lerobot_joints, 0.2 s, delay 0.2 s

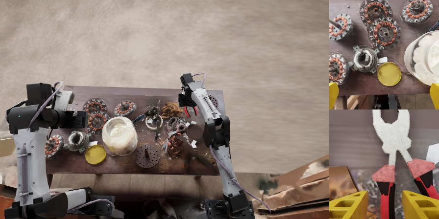R joints 18 156 147 -66 0 15, 544 -126 22, 24 8 -97, 7 -100 -7, 33. L joints 12 76 97 -84 6 11, 270 349 318, 46 0 -89, -1 -100 -1, 94. Camera -82 -17 987, 52 1 -85, 3 -100 1
{"right_j1.pos": 18.5, "right_j2.pos": 156.4, "right_j3.pos": 147.1, "right_j4.pos": -65.9, "right_j5.pos": 0.3, "right_j6.pos": 15.2, "right_grip.pos": 35, "left_j1.pos": 11.7, "left_j2.pos": 76.0, "left_j3.pos": 97.0, "left_j4.pos": -84.1, "left_j5.pos": 5.6, "left_j6.pos": 10.9, "left_grip.pos": 100}

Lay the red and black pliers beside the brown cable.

{"right_j1.pos": 18.5, "right_j2.pos": 155.9, "right_j3.pos": 144.1, "right_j4.pos": -65.2, "right_j5.pos": 0.9, "right_j6.pos": 16.1, "right_grip.pos": 36, "left_j1.pos": 11.7, "left_j2.pos": 76.0, "left_j3.pos": 97.0, "left_j4.pos": -84.1, "left_j5.pos": 5.6, "left_j6.pos": 10.9, "left_grip.pos": 100}
